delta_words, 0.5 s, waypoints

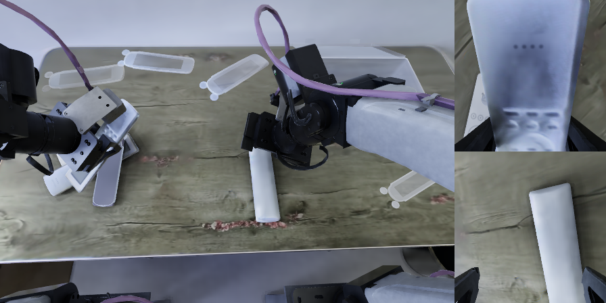R 88 464 256, -27 93 26, 94 31 -14, 80. L -218 439 256, 28 85 43, 72 11 -68, 50. Camera 557, 3 88 47, 100 -3 0

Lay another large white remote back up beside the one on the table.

R left 18 up 39 near 3 tipnear 15 cw 5 tipleft 15 open 1 L right 68 up 57 near 3 tipaway 18 cw 13 tipright 11 close 14
